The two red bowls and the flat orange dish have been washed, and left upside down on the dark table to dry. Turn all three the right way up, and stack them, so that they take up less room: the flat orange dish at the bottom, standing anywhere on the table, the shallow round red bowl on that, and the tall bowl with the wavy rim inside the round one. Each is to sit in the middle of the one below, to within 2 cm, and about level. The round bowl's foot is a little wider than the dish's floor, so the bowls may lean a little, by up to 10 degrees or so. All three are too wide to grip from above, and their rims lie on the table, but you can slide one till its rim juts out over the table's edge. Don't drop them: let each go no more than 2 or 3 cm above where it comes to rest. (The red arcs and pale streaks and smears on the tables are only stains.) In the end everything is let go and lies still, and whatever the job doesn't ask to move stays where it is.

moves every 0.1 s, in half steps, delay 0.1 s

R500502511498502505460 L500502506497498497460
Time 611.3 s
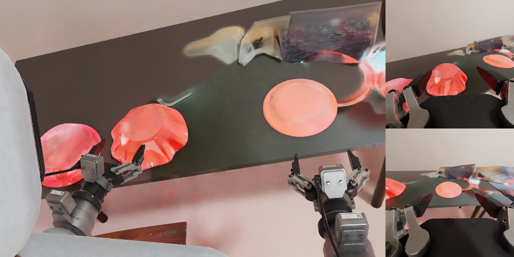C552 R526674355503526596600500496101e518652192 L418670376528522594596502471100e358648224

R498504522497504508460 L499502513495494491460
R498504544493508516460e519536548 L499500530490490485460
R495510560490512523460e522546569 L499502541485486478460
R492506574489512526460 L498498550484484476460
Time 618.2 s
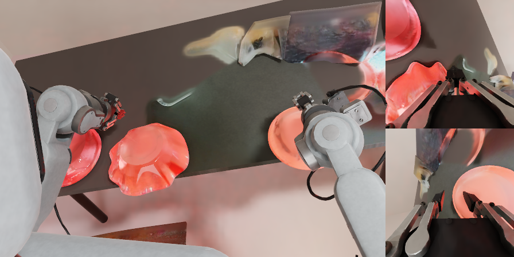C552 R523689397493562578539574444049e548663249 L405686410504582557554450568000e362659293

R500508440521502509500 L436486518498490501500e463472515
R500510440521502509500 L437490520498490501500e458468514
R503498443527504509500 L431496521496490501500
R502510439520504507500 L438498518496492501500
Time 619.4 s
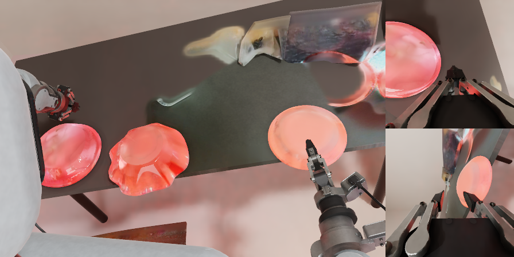C552 R523688365491511599519598490050e536655204 L368686421495585552541454579000e348647298

R505520447518506508500e458496469 L437514516496490501500
R505534457521506509500 L447522512496490501500
R505536464530506512500 L442528516496490501500
R503544475516504509500 L459520510498494501500e487484505
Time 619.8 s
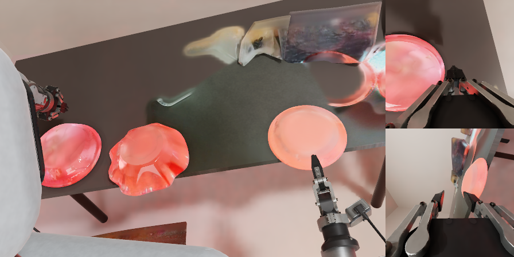C552 R523691355495491599512599510050e529656202 L356689425490586550535456583000e345643300

R501558491516502509500 L472512506498496501500e484482504
R501550502525504510500 L476510505
R501564502516504509500 L481512505498498501500
R501554502514502508500e494530556 L490506502
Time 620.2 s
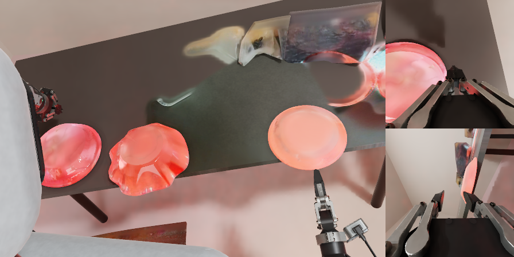C552 R523700354498477597506597523050e523663210 L351692426489587549533457584000e344641301

R503544501513502506500e501526558
R497542503510502505500
R499534503508502505500 Le489488498
R497528503506502504500 Le487486499
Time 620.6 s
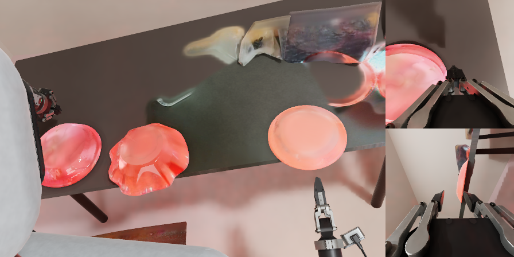C552 R523706354500467595503594533050e522667220 L351692426489587549533457584000e344641301

R499520503505500502500e506510532
R498516501505500502500e510508531
R498518501505500502500
R498520501505500502500
